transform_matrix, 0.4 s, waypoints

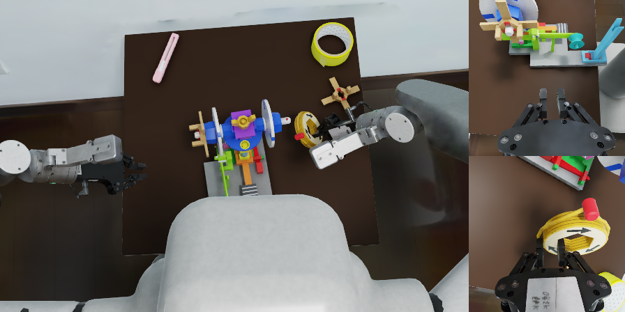R 393 -176 103, 13 51 -85, 81 45 39, 17. L 308 201 192, 9 -78 -62, -99 -12 0, 13. Camera 10 23 1291, 28 -1 -96, -3 -100 0
right matrix: -0.576 0.807 0.131 0.393 0.739 0.445 0.505 -0.176 0.349 0.388 -0.853 0.103; gripper: 0.017
left matrix: 0.075 -0.993 0.093 0.308 -0.612 -0.120 -0.782 0.201 0.787 0.002 -0.617 0.192; gripper: 0.013

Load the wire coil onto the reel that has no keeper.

right matrix: -0.542 0.837 0.073 0.398 0.512 0.260 0.819 -0.160 0.666 0.482 -0.569 0.134; gripper: 0.003
left matrix: 0.075 -0.993 0.094 0.308 -0.613 -0.120 -0.781 0.201 0.787 0.001 -0.617 0.192
